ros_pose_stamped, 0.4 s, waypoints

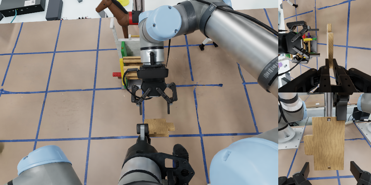R 352 -45 205, -82 -1 -57, 2 100 -5, 87. L 267 -12 275, 56 -5 -83, -83 0 -56, 10. Camera 175 -20 791, 40 4 -91, -2 -100 -5
right_pose: {position: {x: 0.3519, y: -0.0454, z: 0.2050}, orientation: {x: -0.018, y: -0.884, z: 0.016, w: 0.466}}
right_gripper: {position: 0.0868}
left_pose: {position: {x: 0.2673, y: -0.0115, z: 0.2754}, orientation: {x: -0.671, y: 0.680, z: -0.226, w: 0.191}}
left_gripper: {position: 0.0103}

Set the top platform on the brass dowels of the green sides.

right_pose: {position: {x: 0.4670, y: -0.0469, z: 0.2343}, orientation: {x: -0.111, y: -0.949, z: 0.000, w: 0.296}}
right_gripper: {position: 0.0876}
left_pose: {position: {x: 0.2674, y: -0.0116, z: 0.2755}, orientation: {x: -0.671, y: 0.680, z: -0.226, w: 0.191}}
left_gripper: {position: 0.0001}
